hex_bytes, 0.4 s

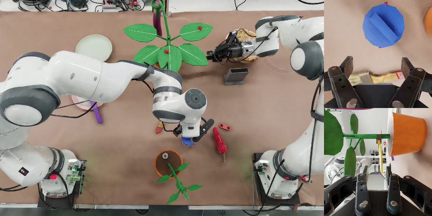R 236 891 620, -98 -1 -22, -1 100 -1, 36. L 96 917 246, 1 100 0, -68 1 -73, 74. Camera 1053, -1 94 35, 100 1 0

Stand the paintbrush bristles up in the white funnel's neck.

80080080080080080095A6E58598F58007F2B8F22A
